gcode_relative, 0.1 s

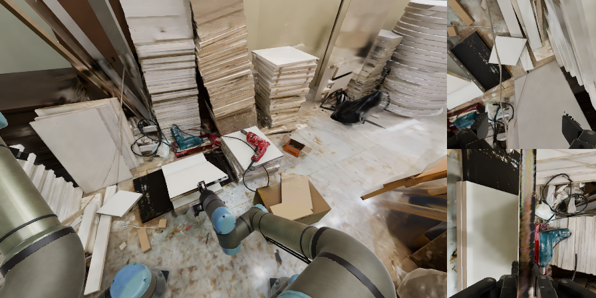R 380 114 249, 74 43 -52, 45 26 85, 19. L 265 685 562, 46 -2 -89, 1 100 -2, 88. Camera -73 -12 987, 70 2 -71, 5 -100 2

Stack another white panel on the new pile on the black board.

T1 G91 G1 X4.6 Y2.5 Z-20.7 A1.7 B-3.3 C0.0 S0.3
